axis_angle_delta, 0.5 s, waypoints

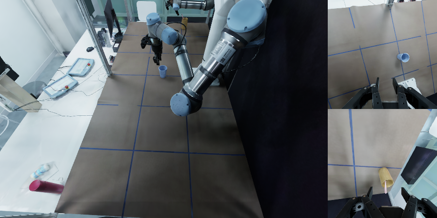R 269 -950 227, -44 -32 -84, 21 -95 25, 88. L 444 244 363, -5 -14 -99, -24 -96 15, 44. Camera 373 1119 1013, 2 -57 -82, -100 -3 -1

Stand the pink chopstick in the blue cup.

right position: -3.3 -1.2 1.4; rotation: -0.24 0.97 -0.03 5.7
left position: 0.0 0.0 0.0; rotation: 0.99 -0.11 -0.10 0.1; gripper: 4.5
